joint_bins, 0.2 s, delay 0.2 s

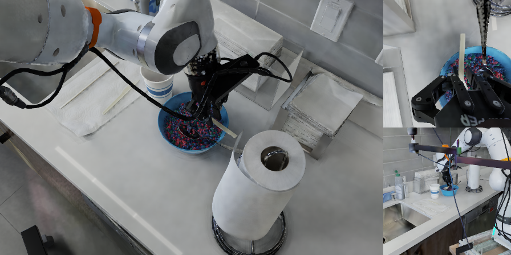R joints -2 40 6 -90 -28 130 -82, 714 -20 67, 7 -30 -95, -98 -22 0, 25. Camera 417 -410 825, 27 44 -85, 86 -51 1

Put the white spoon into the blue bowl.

128 128 128 128 128 128 128 71
